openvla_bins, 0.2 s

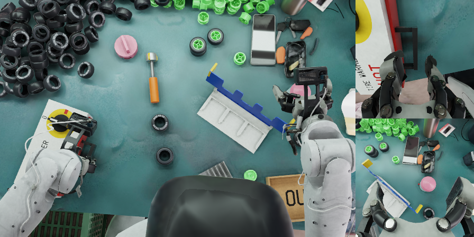R 302 -86 1101, -6 -69 72, 100 -7 1, 120. L -256 113 1206, 6 0 100, 94 34 -6, 36. Camera 1299, 0 -17 -99

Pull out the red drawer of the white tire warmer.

128 128 128 128 128 128 255 129 129 135 128 129 128 76
